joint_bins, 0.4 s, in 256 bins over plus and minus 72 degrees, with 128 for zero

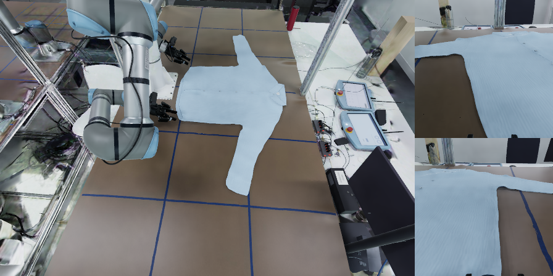R joints -25 -94 118 -124 17 147, 169 -309 43, 88 7 -47, 8 -100 0, 44. L joints 20 -94 -109 -92 -14 -111, 185 226 45, 87 -15 -47, -17 -98 0, 44. Camera 418 -1128 993, -4 58 -82, 100 7 0

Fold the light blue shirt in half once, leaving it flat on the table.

133 127 123 149 128 112 128 124 126 133 115 125 139 128
